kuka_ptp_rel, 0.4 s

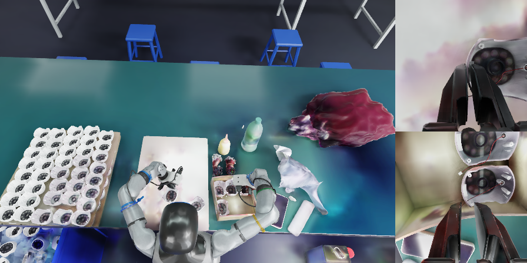R joints -110 -81 129 15 40 -2 61, 277 -288 106, 5 9 -99, 100 -7 4, 13. L joints -101 48 -118 23 -52 -4 -61, 294 68 63, -18 -42 -89, -94 35 3, 4. Camera -148 -29 1180, 57 -1 -82, 1 -100 2

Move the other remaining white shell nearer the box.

L: PTP_REL {A1 -0.16, A2 -1.52, A3 0.51, A4 0.94, A5 -2.30, A6 4.23, A7 1.68}
L: GRIP(0.0)
